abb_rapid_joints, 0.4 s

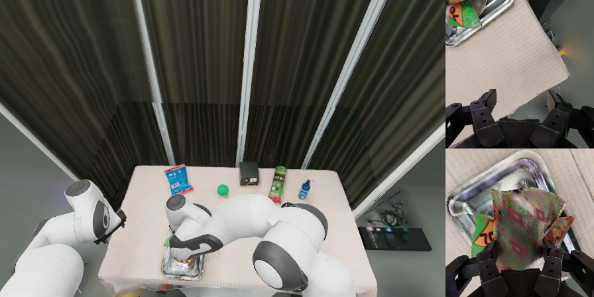R joints 30 26 24 -121 -17 144 46, 339 218 85, 0 0 -100, -43 -90 0, 56. L joints 8 -29 32 -157 20 130 99, 286 479 219, 0 0 -100, -86 51 0, 68. Camera -58 32 1149, 67 5 -74, 9 -100 2
T_ROB_R: MoveAbsJ [29.6,25.8,24.4,-121.0,-17.2,143.7,46.0], vmax, fine, tool0;
T_ROB_R: g_MoveTo 56.2;
T_ROB_L: MoveAbsJ [8.1,-29.3,32.2,-157.0,20.1,129.7,99.3], vmax, fine, tool0;
T_ROB_L: g_MoveTo 68.0;

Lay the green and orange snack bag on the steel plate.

T_ROB_R: MoveAbsJ [29.7,25.7,24.3,-120.9,-17.4,143.0,46.3], vmax, fine, tool0;
T_ROB_R: g_MoveTo 56.0;
T_ROB_L: MoveAbsJ [8.1,-29.6,32.2,-157.2,20.2,129.7,99.2], vmax, fine, tool0;
T_ROB_L: g_MoveTo 67.7;
